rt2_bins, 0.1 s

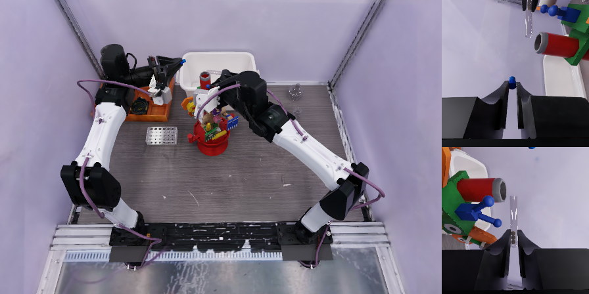R 402 -10 409, 82 55 -18, 21 1 98, 10. L 434 129 427, 31 -95 -4, -21 -3 -98, 11. Camera -171 7 968, 49 -1 -87, -1 -100 0

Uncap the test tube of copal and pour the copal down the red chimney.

0 128 128 128 125 128 127 255 128 128 128 128 128 128 255
